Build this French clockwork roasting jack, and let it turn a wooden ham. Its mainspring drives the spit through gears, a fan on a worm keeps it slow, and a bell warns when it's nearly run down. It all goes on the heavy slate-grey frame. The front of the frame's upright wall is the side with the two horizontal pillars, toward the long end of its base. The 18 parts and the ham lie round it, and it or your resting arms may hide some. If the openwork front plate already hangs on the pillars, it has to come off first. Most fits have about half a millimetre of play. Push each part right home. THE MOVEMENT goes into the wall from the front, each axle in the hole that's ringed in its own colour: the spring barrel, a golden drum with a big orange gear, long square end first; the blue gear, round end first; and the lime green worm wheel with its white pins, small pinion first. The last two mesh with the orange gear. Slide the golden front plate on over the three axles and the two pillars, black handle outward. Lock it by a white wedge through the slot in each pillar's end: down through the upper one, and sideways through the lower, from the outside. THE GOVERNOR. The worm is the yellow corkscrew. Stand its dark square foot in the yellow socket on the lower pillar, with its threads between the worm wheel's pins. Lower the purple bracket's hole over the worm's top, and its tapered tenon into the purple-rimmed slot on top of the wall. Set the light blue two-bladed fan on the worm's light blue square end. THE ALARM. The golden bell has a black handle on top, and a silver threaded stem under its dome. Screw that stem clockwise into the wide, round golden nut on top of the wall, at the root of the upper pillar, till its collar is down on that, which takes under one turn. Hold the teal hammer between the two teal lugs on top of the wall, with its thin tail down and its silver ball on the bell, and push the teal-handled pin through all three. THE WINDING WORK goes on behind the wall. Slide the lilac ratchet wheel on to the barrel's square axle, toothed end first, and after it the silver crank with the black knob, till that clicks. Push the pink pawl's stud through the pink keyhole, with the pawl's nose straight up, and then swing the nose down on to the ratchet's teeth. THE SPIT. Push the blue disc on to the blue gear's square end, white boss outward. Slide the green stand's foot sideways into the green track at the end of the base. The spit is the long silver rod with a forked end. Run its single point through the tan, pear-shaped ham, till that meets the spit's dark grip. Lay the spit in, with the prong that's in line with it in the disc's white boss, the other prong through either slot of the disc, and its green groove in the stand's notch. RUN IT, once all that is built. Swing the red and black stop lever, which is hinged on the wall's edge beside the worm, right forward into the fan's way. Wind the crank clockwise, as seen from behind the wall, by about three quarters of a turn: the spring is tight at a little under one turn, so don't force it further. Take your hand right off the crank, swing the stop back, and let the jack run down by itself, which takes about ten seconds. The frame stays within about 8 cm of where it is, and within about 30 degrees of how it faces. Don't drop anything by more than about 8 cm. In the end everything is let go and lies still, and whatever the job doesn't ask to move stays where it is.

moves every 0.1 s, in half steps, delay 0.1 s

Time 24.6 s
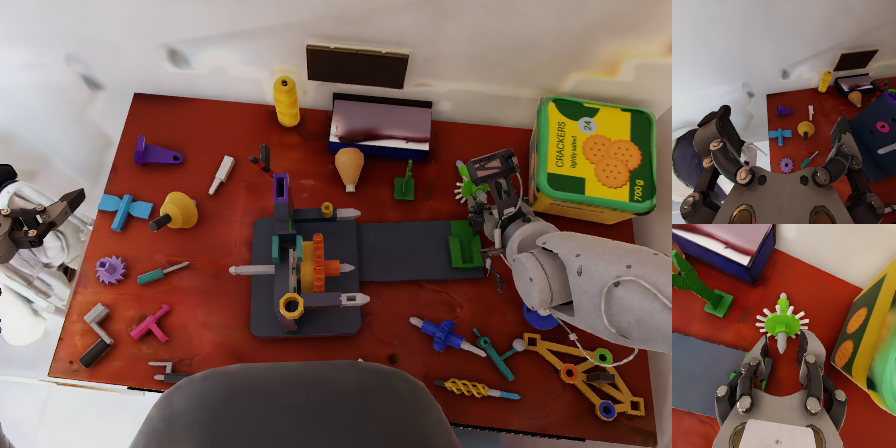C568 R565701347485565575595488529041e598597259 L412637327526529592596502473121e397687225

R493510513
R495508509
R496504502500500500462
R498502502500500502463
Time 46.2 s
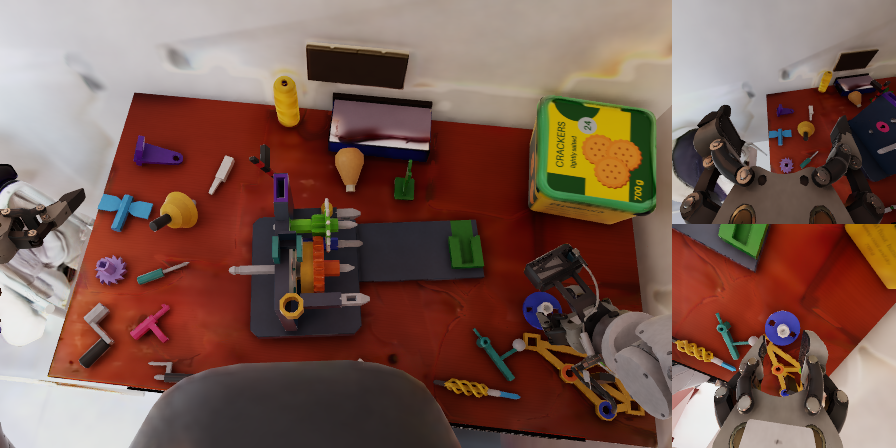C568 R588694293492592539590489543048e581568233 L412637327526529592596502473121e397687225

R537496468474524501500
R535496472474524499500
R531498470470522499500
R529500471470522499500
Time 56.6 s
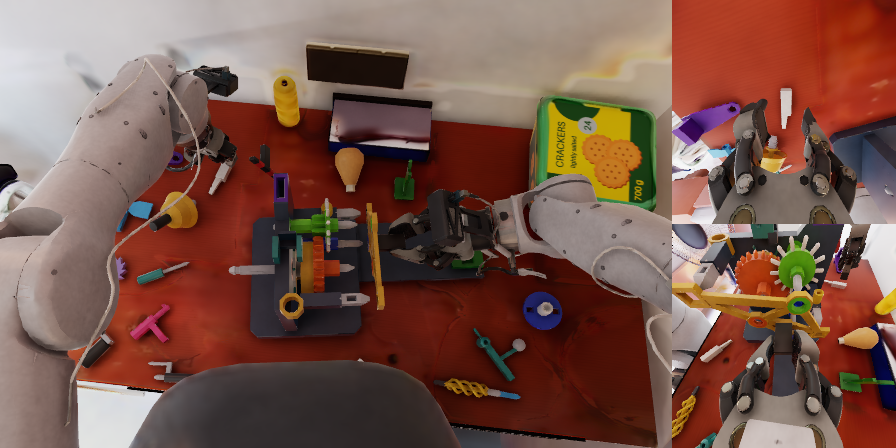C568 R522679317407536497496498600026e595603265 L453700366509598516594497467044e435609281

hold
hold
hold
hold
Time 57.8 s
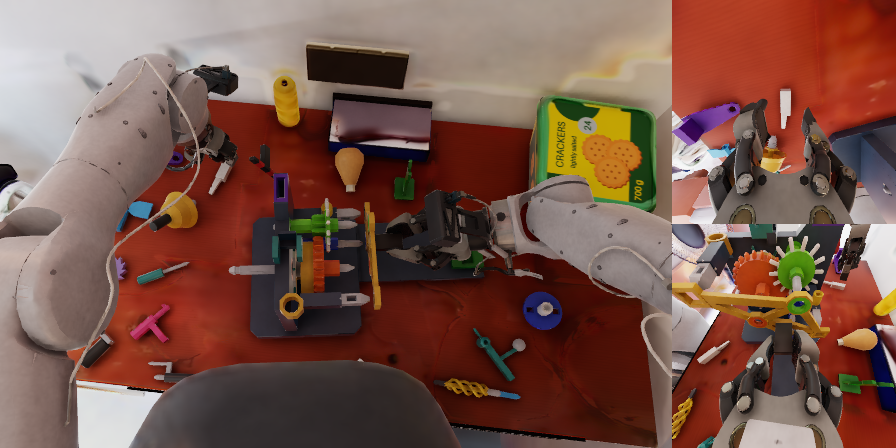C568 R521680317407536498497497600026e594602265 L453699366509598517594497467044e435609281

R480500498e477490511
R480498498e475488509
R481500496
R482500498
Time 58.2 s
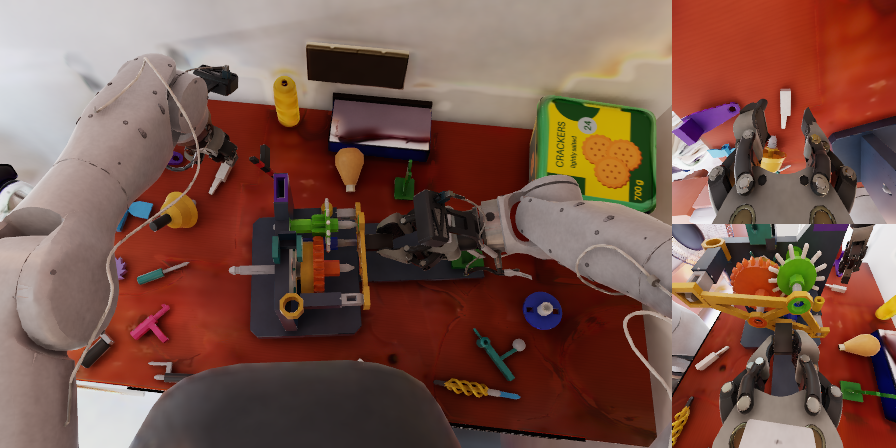C568 R517679317406535498497497600026e591601267 L453699366509598517594497467044e435609281

R480500498
R478500500
R480500500
R482498500
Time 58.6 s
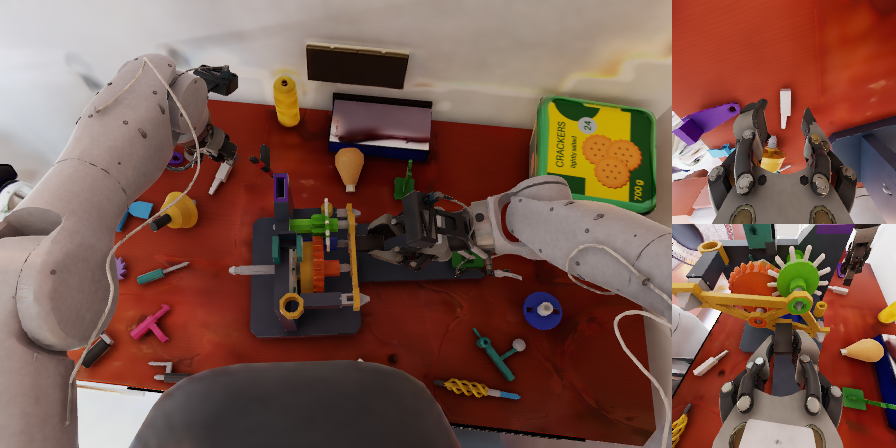C568 R513680317407536498496497600026e589600268 L453699366509598517594497467044e435609281

R482498500
R482498500
R482500500
R488500499e485496506
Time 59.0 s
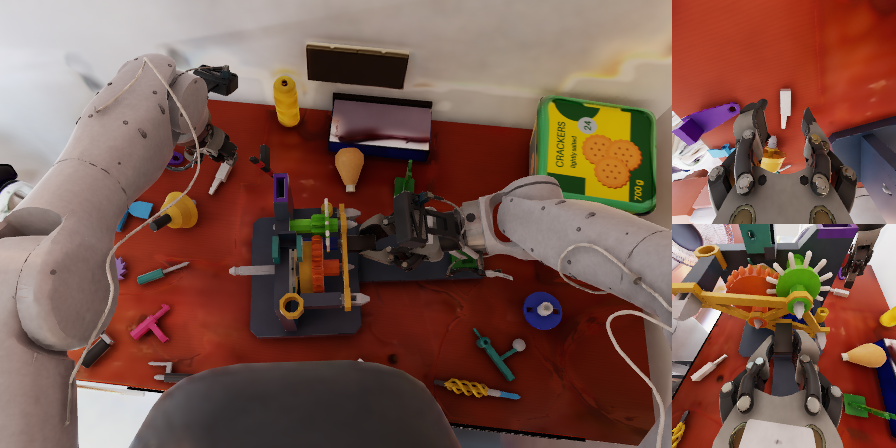C568 R510680317407536498496497600026e587600268 L453699366509598517594497467044e435609281

R494500501e488496503
hold
R496498500
R496498500
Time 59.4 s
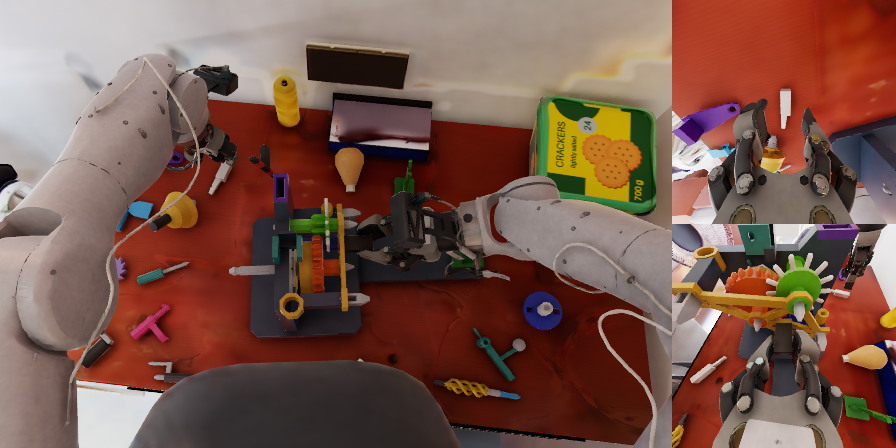C568 R510680317407536498496497600026e586599269 L453699366509598517594497467044e435609281

R496498500
R496498500
R496498500
R498498500 L500516504
R500498500 L503532508
R500498500500500500515 L503546506
R500498500500500500515 L505548506
R502498500500500500512 L503538506498500500491
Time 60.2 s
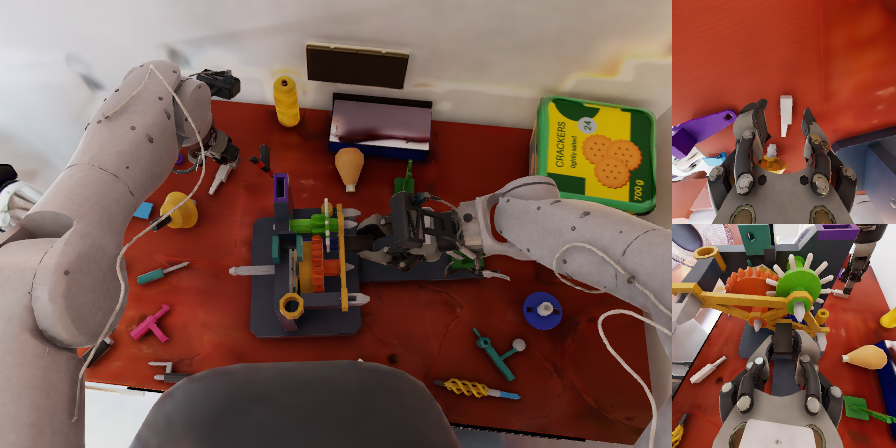C568 R510679317407536498496497600036e586599269 L453706368509598517595497468044e435615282

R504498500 L504532504498500500491
R518494500 L502518502500500500460
R528490501 L502510498500502500464
R529490505 L500504500500502500477
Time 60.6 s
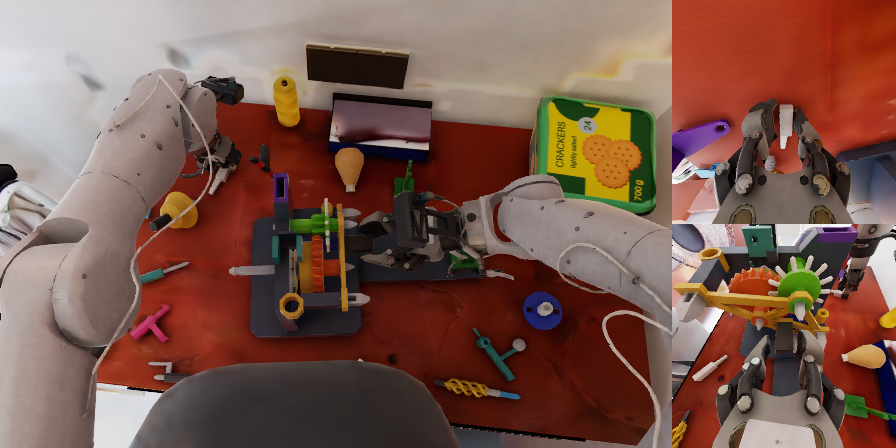C568 R512679316407536497496497600038e586599268 L453710368510598516595496468020e436620283

R525492505 L500502498500500500484
R518494502 L500502498500500500484
R516496502e494492499 L500502498498500500484
R514496502e492492501
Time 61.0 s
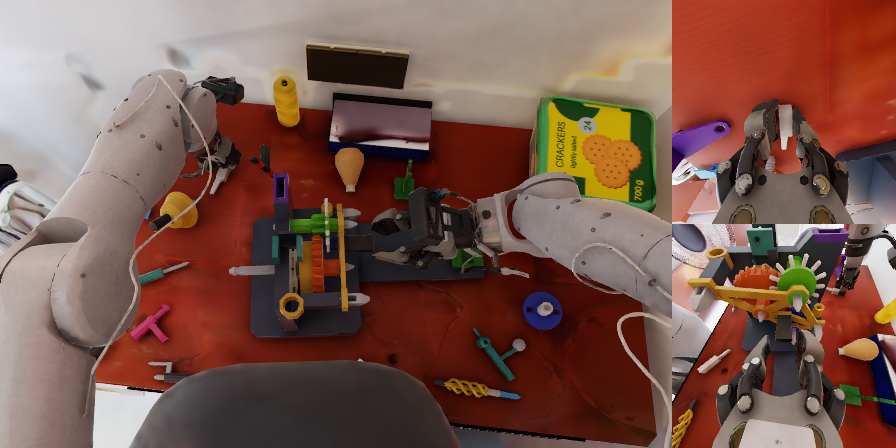C568 R516677317406535498496497600038e588598267 L453710368510598516595496468017e436620283

R514500500
R512496501
R514496500
R510498503
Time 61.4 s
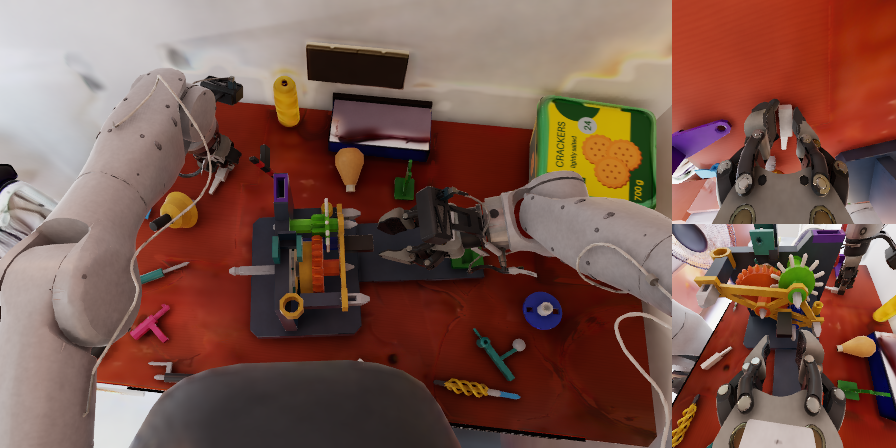C568 R518676317407536497496497600038e588597266 L453710368510598516595496468017e436620283

R506498503
hold
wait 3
R503500490500494502500 L500484500
R504500479501490506500 L500468500
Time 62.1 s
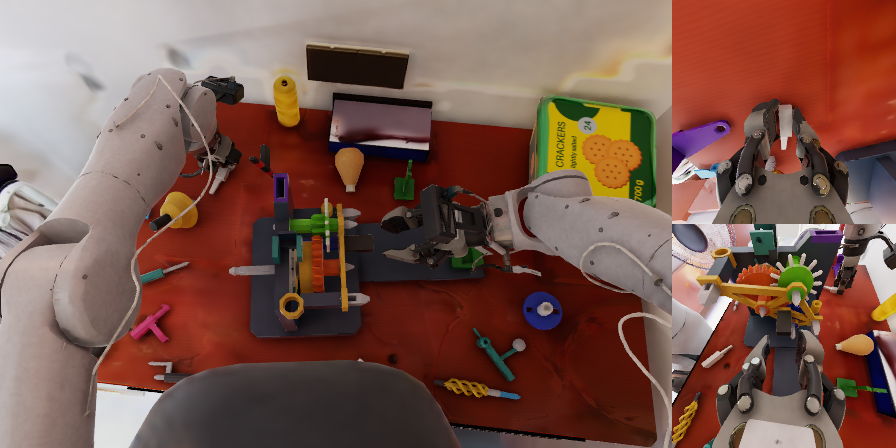C568 R519676317407536497495497600038e589598266 L454710368510598516595496468017e436620283

R504498459501480512500 L510444501
R506496441502472516500 L518428502504496502490
R504498463499484510500 L517450504
R503500470499486510500 L528458503502498500490
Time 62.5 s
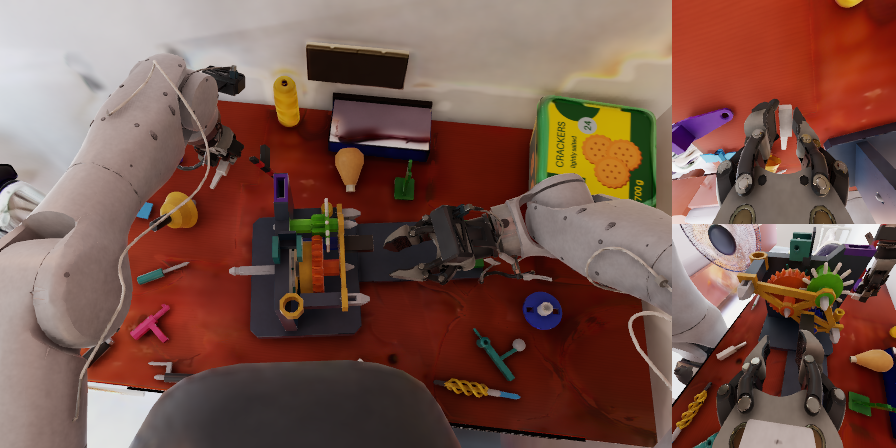C568 R520675308406529483481495598038e592601266 L456700367509598516595496469017e436613282

R503496457501478512500 L542458495502494500490
R505498453501476512500 L554444500504494498490
R503498453502478514500 L556442498504494498490
R503498453502478514500e526536499 L554446498504494500490
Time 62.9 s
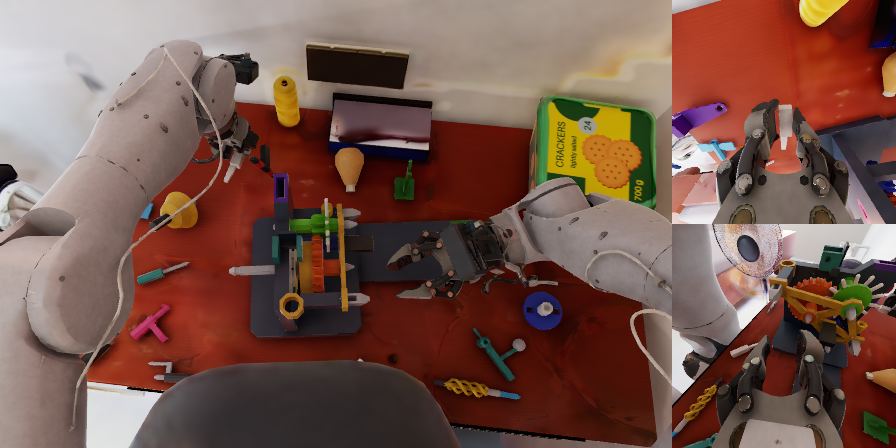C568 R522674300407522469467492594038e594605267 L464693367509598517596496473017e439608280

R505498453499478512500e528538497 L556446498504494500490
R503498457502478514500 L556446498504494500490
R501502456505478513500 L558446498504494498490
R499506458505478511500 L556446498504494498490
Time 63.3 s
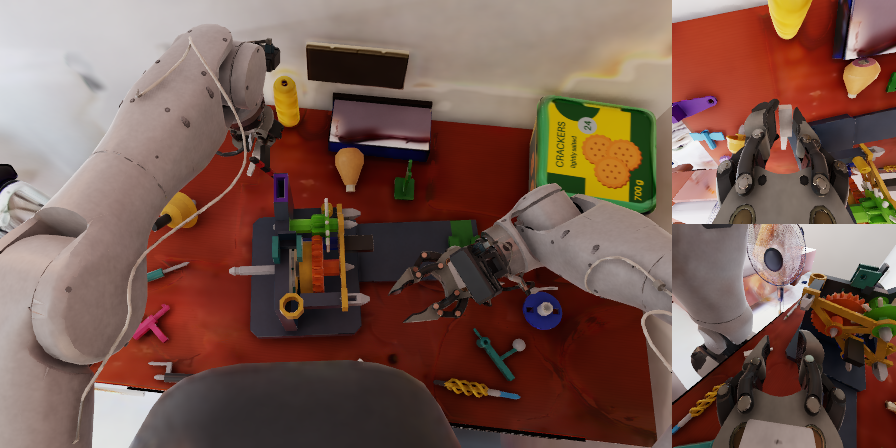C568 R523674290412515455453487587038e598611267 L475683366508598519597496477017e444604278

R493510456509478511500e528548495 L560458494502490500490
R492512461513478513500 L565466491502488500490
R493512469511482509500 L555476492502492500490
R489516473513486509500 L553494488500490500490
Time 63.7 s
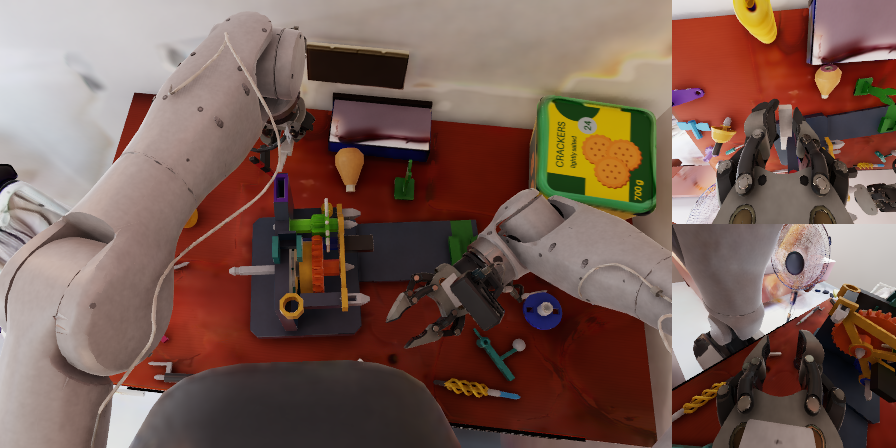C568 R522677281421514441439477576038e601618267 L489676363507598520599497484017e451604277

R485524469519482508500 L559510484500484500490
R485522471517484506500 L558518480498488500490
R485522475517484504500 L554522480498488500490e524530501
R487526477521484506500 L554528480498484500490e528540503
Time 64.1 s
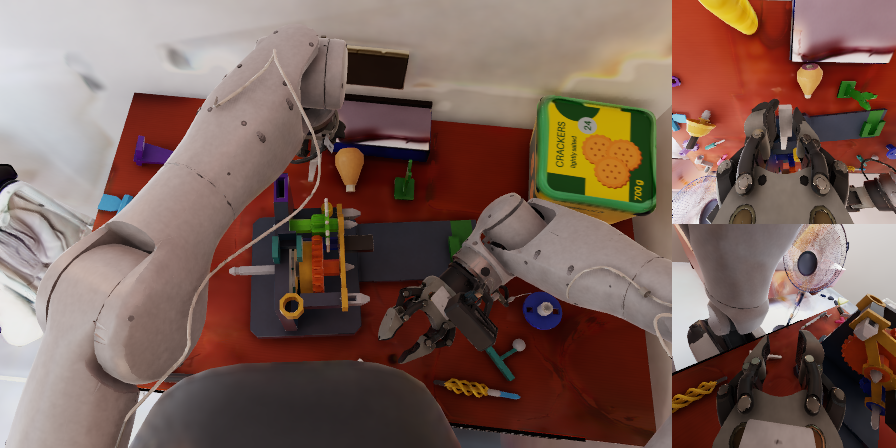C568 R520681277426518435434466567038e600621268 L498678361504598520600498494017e457607276

R483526476521484506500 L561536473496486498490
R487528473525482505500 L544538479496490500490
R489528471531478507500 L525538487498494500490
R495522472531476507500 L508522495
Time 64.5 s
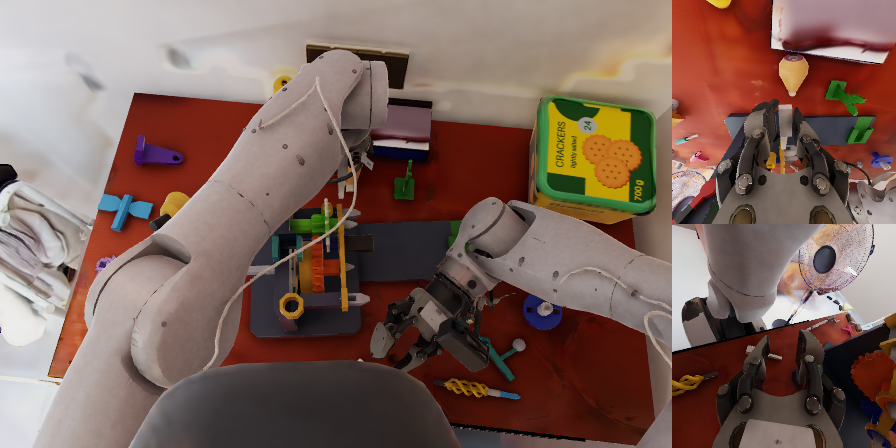C568 R518687272433527431428453551038e598621269 L507686356502598518600497502017e463613276

R499516476531474507500 L500506500
R504512479533474504500 L498496504
R508510479533476504500 L498496504
R510506479533476506500 L498496504
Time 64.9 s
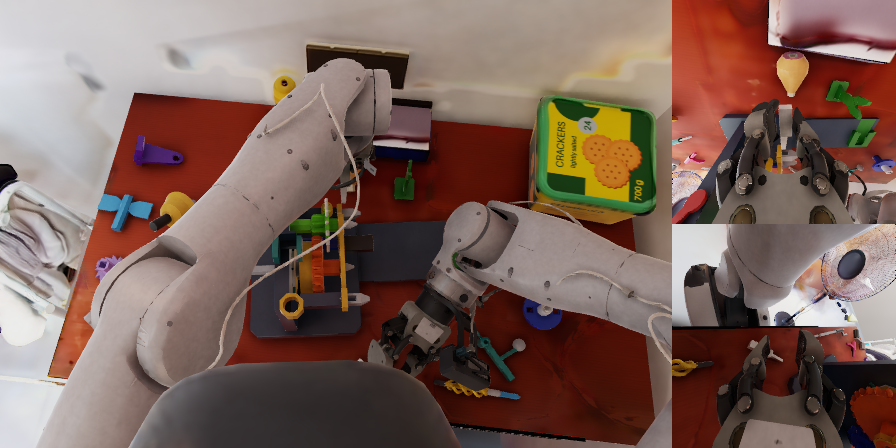C568 R519691268445541428423442525038e597618269 L508688356502598517600498503017e463615276

R510506481533476504500
R508506485532476502500
R507506487532476502500
R505506489534478502500 Le490504505
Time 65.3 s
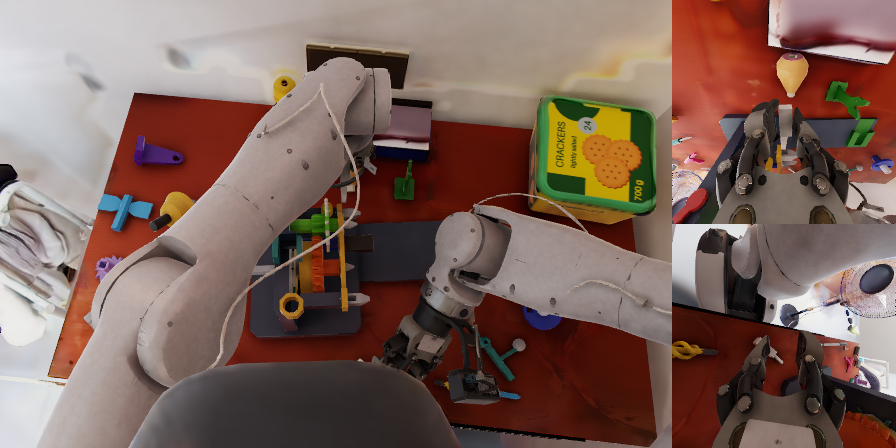C568 R522694264456557431422438498038e598612267 L508687356502598518600497503017e463615276

R505506491534478500500e493456487 Le489504505
R504504496534478496500e487452487 L506500497
R506508497533480492500
R502508500533480492500
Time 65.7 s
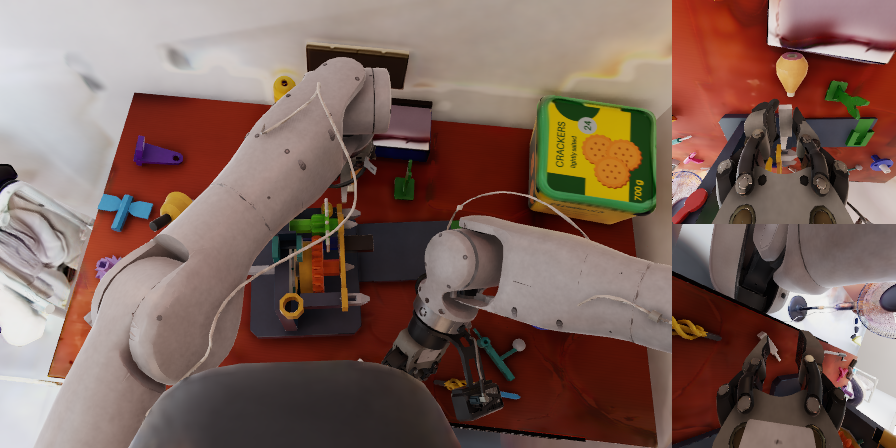C568 R523695263467574441423443471038e597605265 L508688356502598517600497503017e462615277

R500508502533480492500
R498506504535482492500
R498506504535482490500
R498506504533482490500
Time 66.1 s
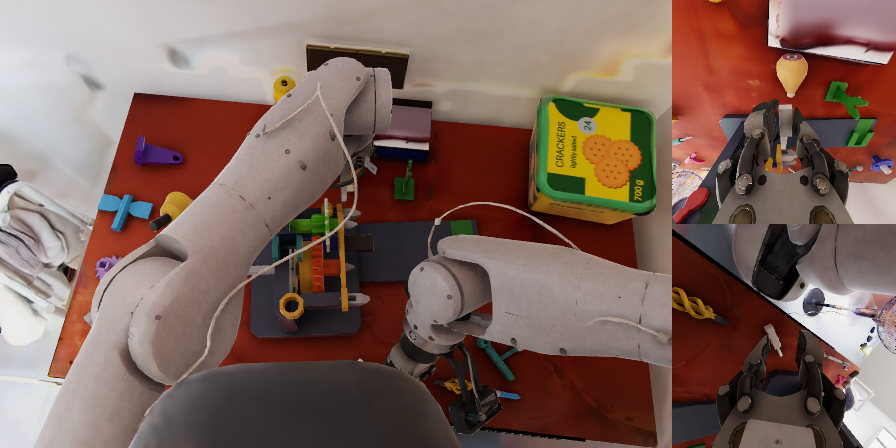C568 R523698264479588458425458449038e595598262 L508687356502598518600497503017e462615277

R499508506533482490500
R499508506535482490500e467460492
R498508504535480490500e461458492
R500508504533480488500
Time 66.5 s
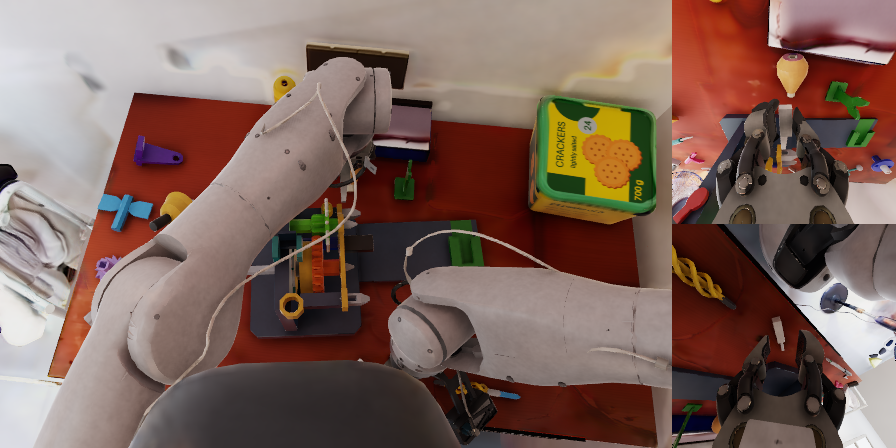C568 R523699266489597479429478433038e590592261 L508687356502598518600498503017e462616277

R500508504531482489500
R498504500523486491500
R498502498515490494500
R498502498508496499500
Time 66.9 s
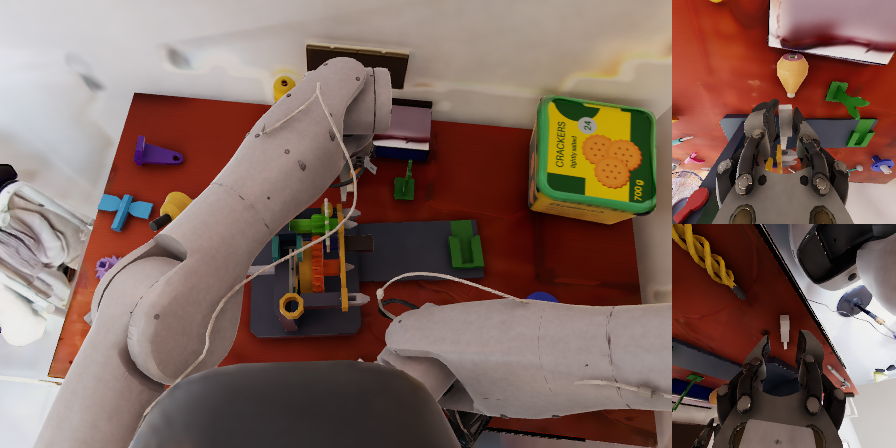C568 R523701267497600498436496424038e584587260 L508687356502598518600498503017e462616277

hold
hold
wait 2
L502502498502502500490
L506502495506502499490
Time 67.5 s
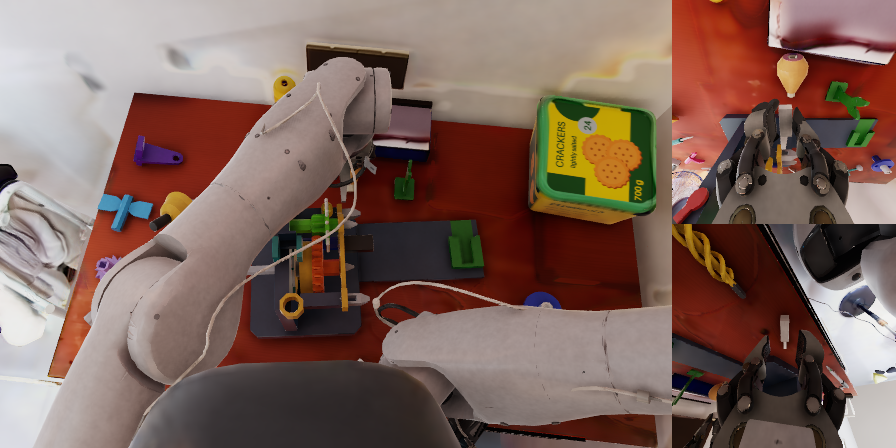C568 R523701267497600500437498423038e583586260 L508688356502598518600498503017e462615277

L507500491
L505496489
L502498486
L502498482
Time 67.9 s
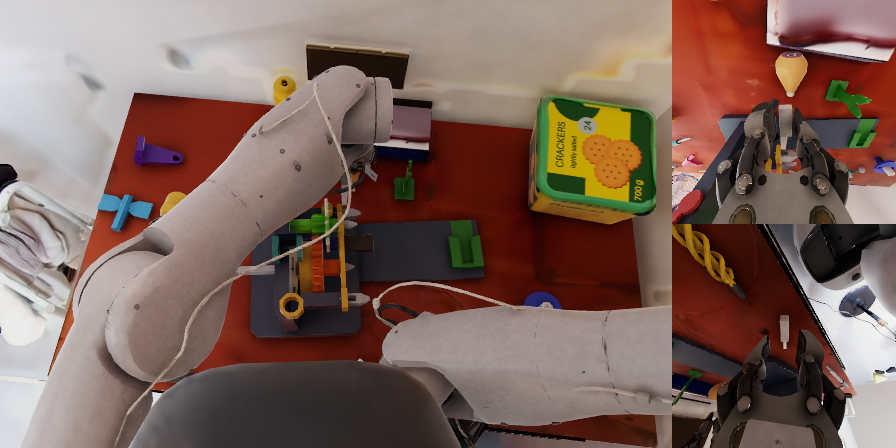C568 R523701267497600500437498423038e583586260 L508688355502598520600497503017e459611277

L504498477
L503498488
L502498486e482494504
L502500480
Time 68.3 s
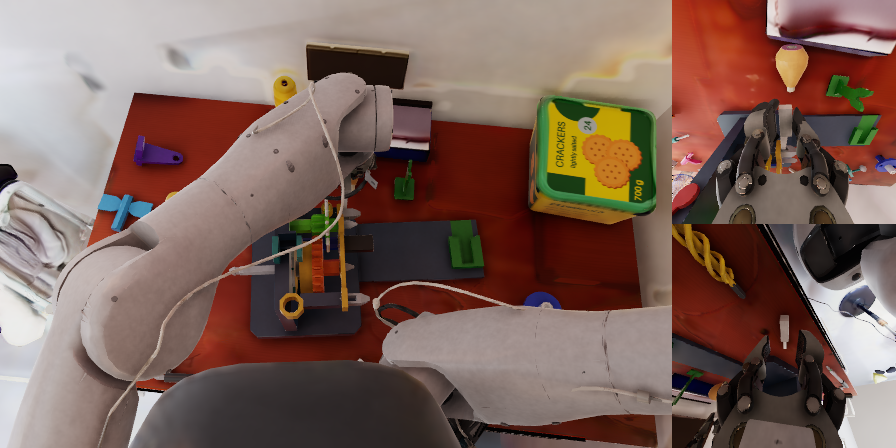C568 R523701267497600500437498423038e583586260 L508687352502598521600498503017e456608277

L503502475
L503502475
L501502476
L502502478
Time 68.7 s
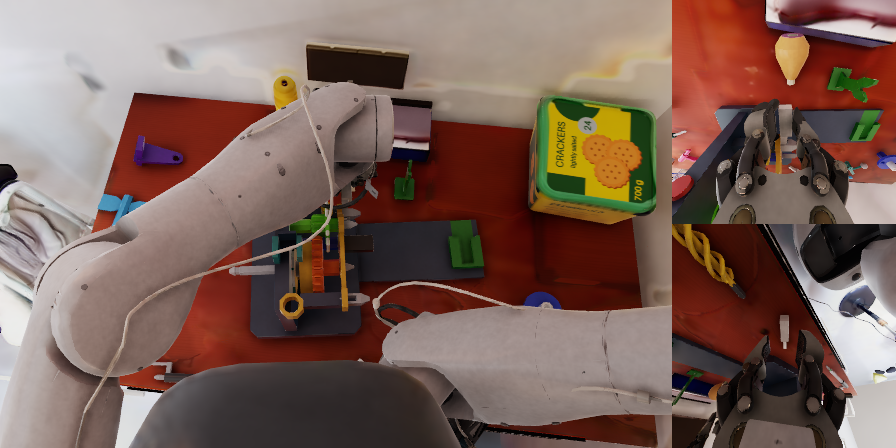C568 R523701267497600500437498423038e583586260 L508687348502598521600497503017e452606277

L502502482
L502500484
L500500484
L500502484
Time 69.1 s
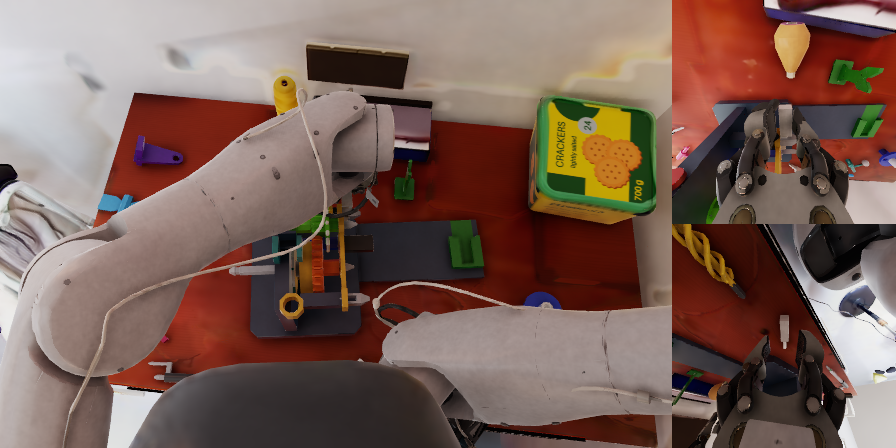C568 R523701267497600500437498423038e583586260 L509687346502598521600497503017e450604277

L500502484e503482492
L500502486e507484493
L500502486
L500504486
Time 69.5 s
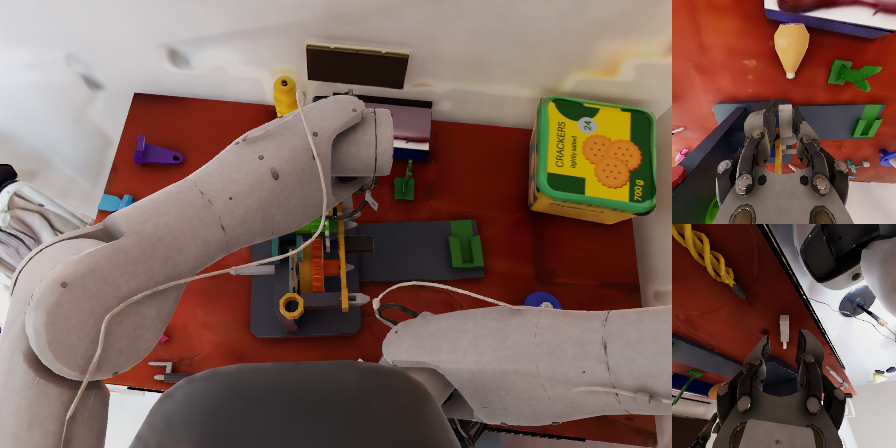C568 R523701267497600500437498423038e583586260 L509687345503597522600497502017e450602277

L500504486
L500504486
L500504486
L500504486
L500504486
L500504484494500499490
L500506482494502499490
L500506482494500501490
L500506482494500501490
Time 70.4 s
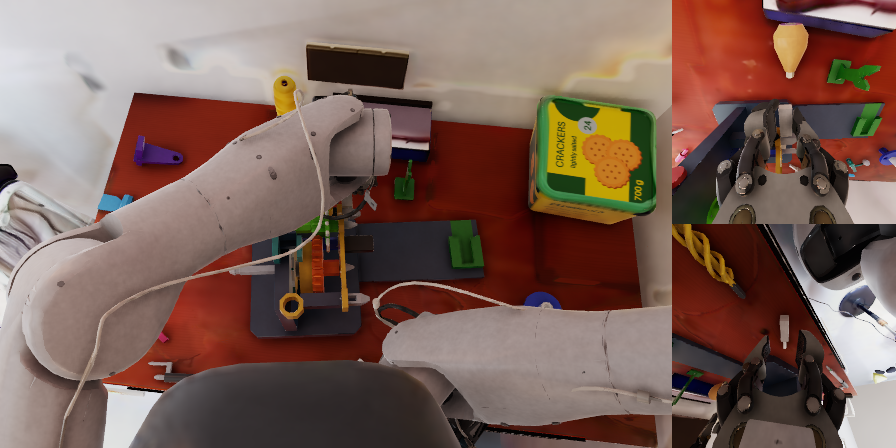C568 R523701267497600500437498423038e583586260 L509687345504597522600496502017e450602277

L500506482494500501490
L500506482494500501490
L500506482494500501490
L500506482492500501490
L500506482492500501490
L500506484494500501490
L500506484494500501490
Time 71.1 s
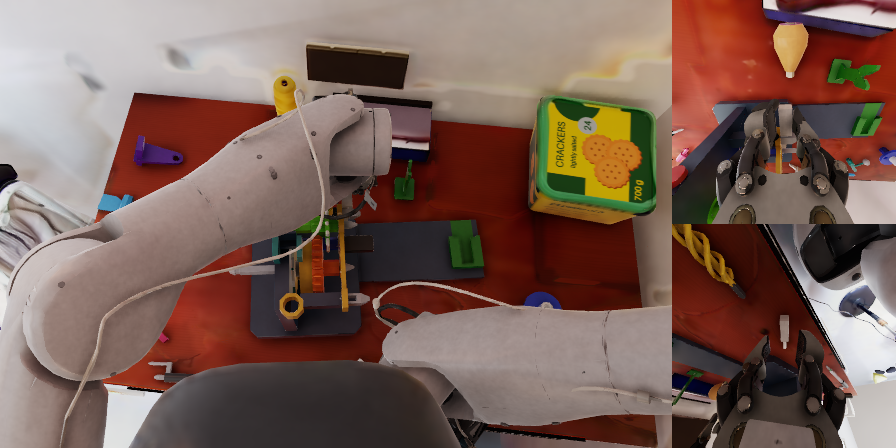C568 R523701267497600500437498423038e583586260 L509687345503597522600496501017e450602277

L500506482494500501490
R500520500 L501504490496500500490
R498540498 L500502496498500500490
R501544494498500498494 L500502496500500500514
R502538496498500498494 L500500498500500500513
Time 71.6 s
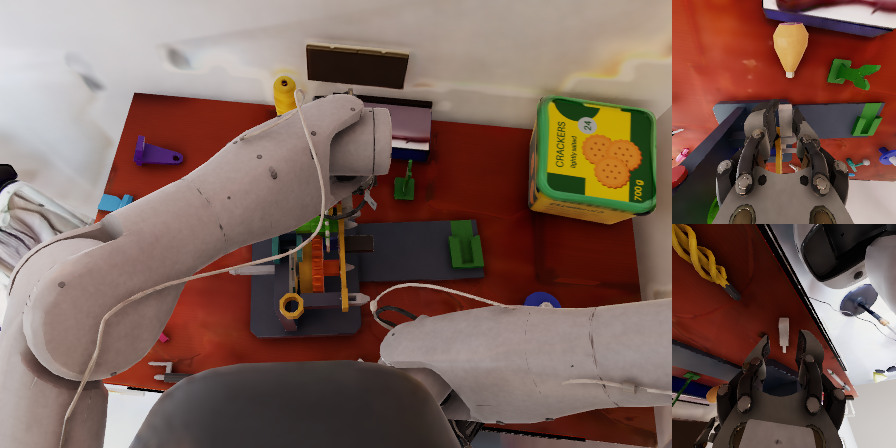C568 R522705267496600501437498423038e581588263 L509687345503597522600496501017e450602277

R502524498498500498464 L500500496498500500510
R504514498498500498467 L502496496
R502506500500500500480 L501482494e509480489
R502504502500502500488 L503472492e508472485
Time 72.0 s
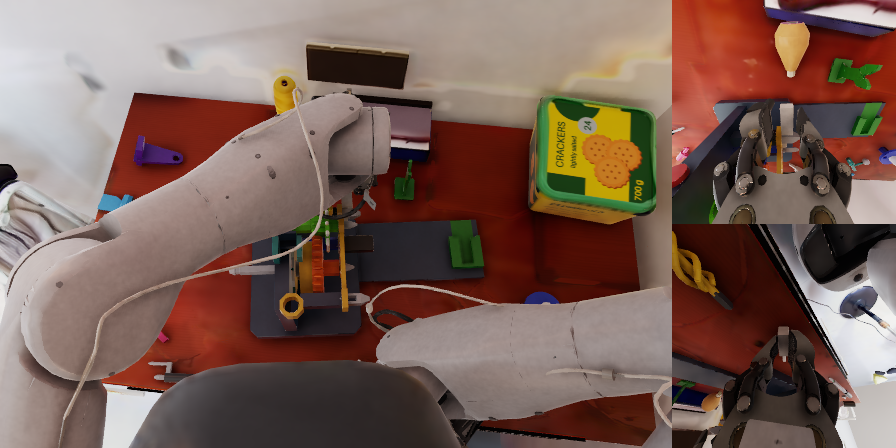C568 R522709267496600500437498423014e580591266 L508686345503598521600496502028e450601276

R502504502500502500488 L501470492
R502504500500500500488 L499478494
R502504500 L499484494
R504504502 L500486496
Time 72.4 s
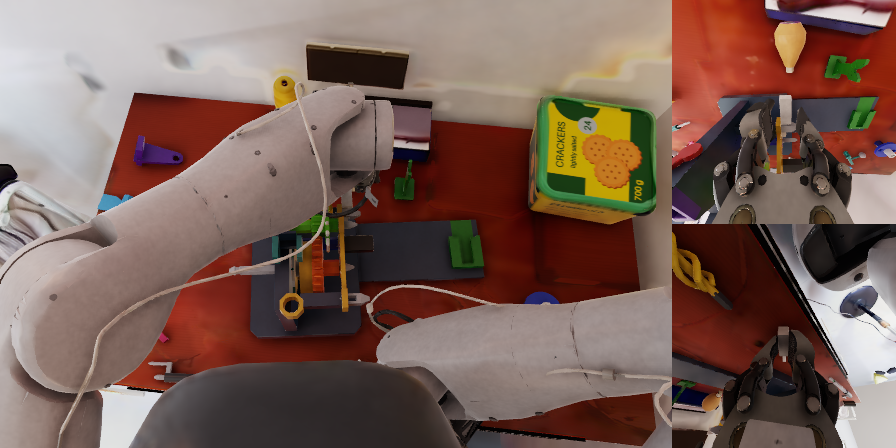C568 R522709267496600500436498423014e580591266 L508681344503598522600496501028e451597274

R502504502 L501488494
R502504500 L502486496
R504504500 L501486494
R504504502 L502486496e507482489
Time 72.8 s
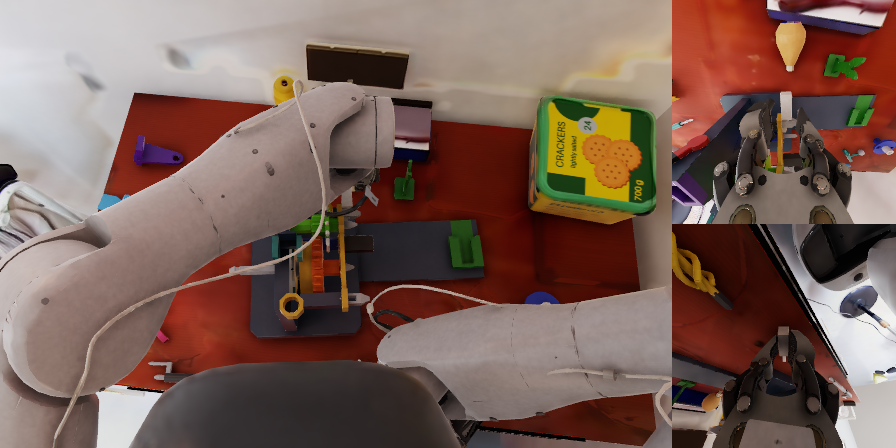C568 R522709267496600500437498423014e580591266 L508679343503598521600496502028e451595273

R502504502 L502490496e509484489
R502504500 L498496500
R504504500
R502504500
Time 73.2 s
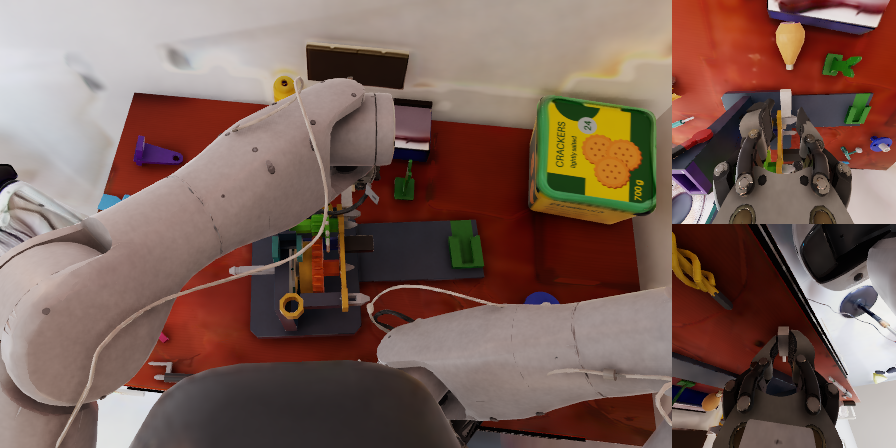C568 R522709267496600500437498423014e580591266 L508677343503598521600496502028e451593272

R502504502
R502504502
R502504500
R504504500
R504504500
R502484502 L498486496500504502500
R502466502 L497472490498508504500
R502452502496508502490 L492438483499516510500
R500448504495514507490 L487414475498524514500
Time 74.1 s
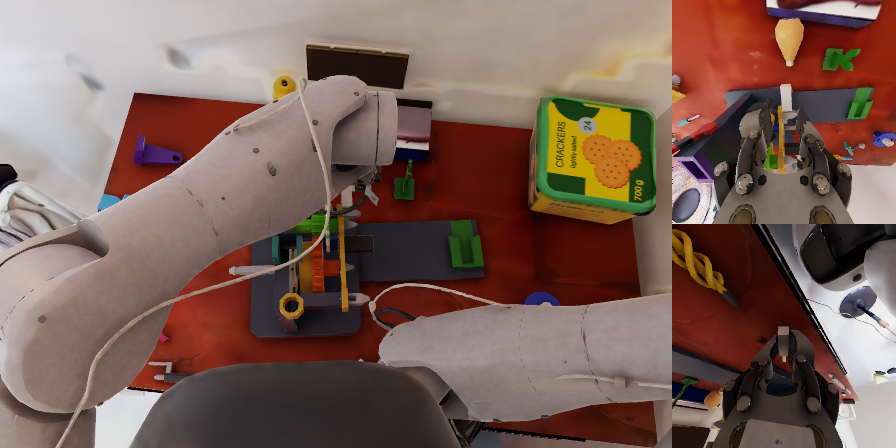C568 R523705267497600499436497424014e582589263 L508673340502598520600498497028e452591270

R501460506493518511490 L483410476498524514500
R503474506489522513490 L482422482499520512500
R505482506489522511490 L484436484499518510500e492476483
R505480508487526511490e536506478 L472442481497522512500e482476486
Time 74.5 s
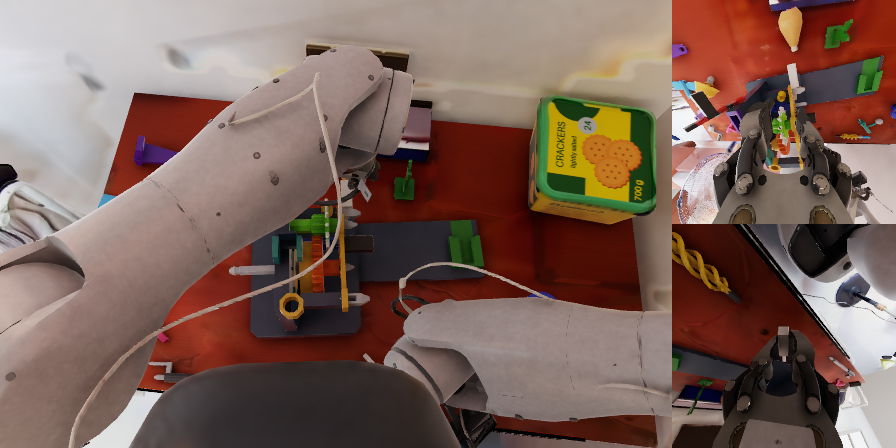C568 R523698267489599493427488433014e590588257 L505658335496598517598508480028e453582264

R503476506483530512490 L463446474493526513500
R503482508489522507490 L472464483497516508500
R501480508489520505490 L462482484495518509500
R501476506483526506490 L441492476491526513500
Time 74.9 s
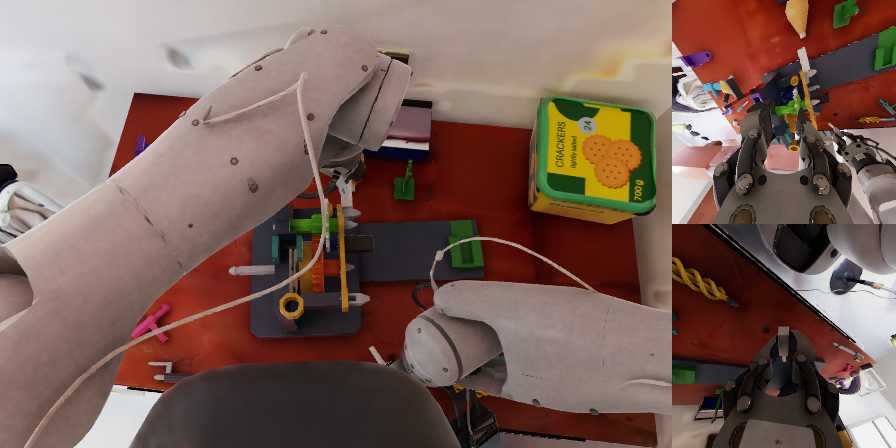C568 R524694267481597486418477448014e596590254 L499650330491598515593514465028e449578261

R501482508489520505490 L452490485495516509500
R499480508488518501490 L450500487495514509506
R496474504482520500490 L438510483493522511506
R495474509486520502490 L438510483493520511500
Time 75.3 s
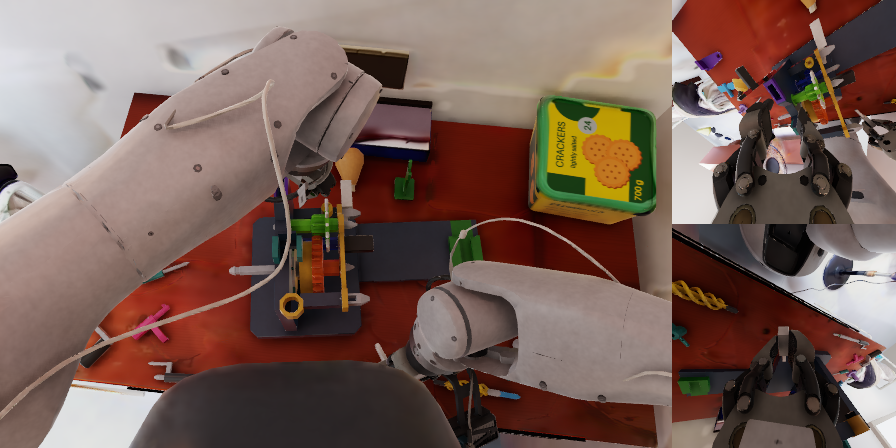C568 R524690268476595478412470464014e599591252 L489650326486598512585518450031e443575259

R495474507484520500490 L438508483493520509500
R494472505480522500490 L434510481493522511500e472482479
R493476509484518500490 L438508485493518509500e478482478
R493476507484518500490 L438508483493518511505
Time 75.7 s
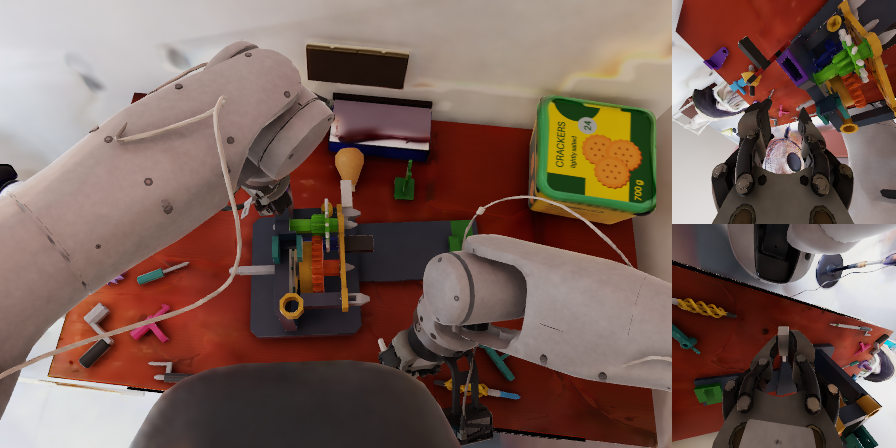C568 R522684268473591470408466481014e599591252 L476652321481598509574521436033e436572256

R493472507480522500490 L432510483493522511505
R495476507482518500490 L438510485493520511500
R495478509484518500490 L438510483493518511500
R495476509480522500490 L434510481493522511500
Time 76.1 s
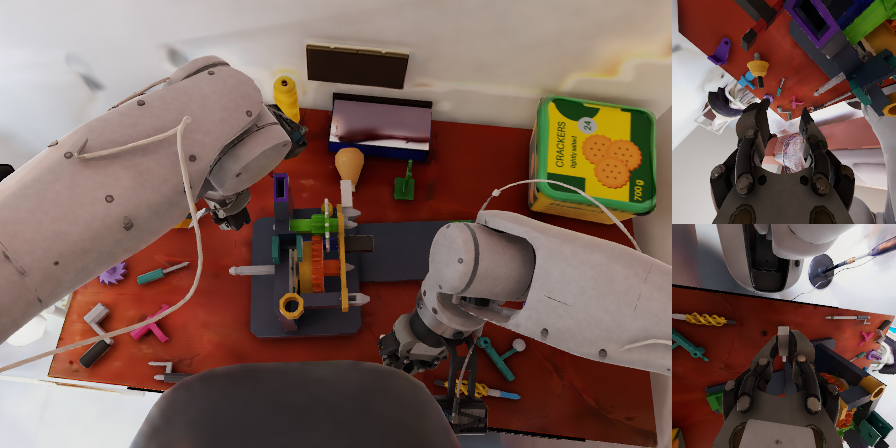C568 R521679269468587463406465498014e599591253 L463655317474596508562522425038e431570253

R495478509482520502490 L438508483493520509500
R495478511482520502490e490488497 L440510482493520509505e481488476
R495476511480522502490e486484498 L434512483493522511505e481486474
R497478512484518500490 L436510485495518511500
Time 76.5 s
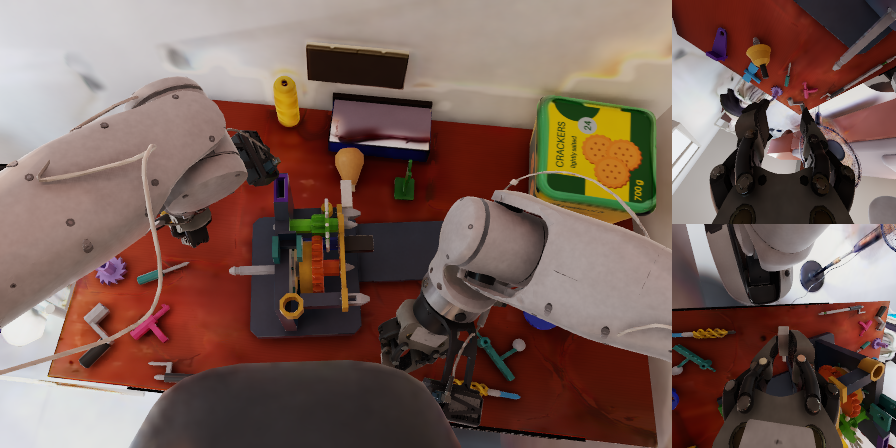C568 R519674271460581456408464517014e598590253 L451657313469595507547522415041e425568249

R495478513484520502490 L440516486493518507500
R494476515480522502490 L436524487491522507500
R498480514484520502490e486484498 L444522488493518507500
R496480515484520504490e481480496 L449528490492518505500
